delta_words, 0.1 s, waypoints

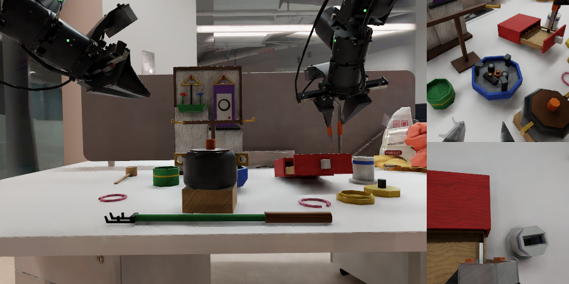R 261 -25 570, 15 73 67, 99 -15 -6, 29. L -124 -71 443, 65 42 64, 70 0 -71, 28. Camera 118, 0 3 100, 100 2 0

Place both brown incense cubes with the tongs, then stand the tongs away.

R left 10 up 27 near 2 tipaway 1 tipleft 1 close 13 L right 1 tipaway 0 open 1
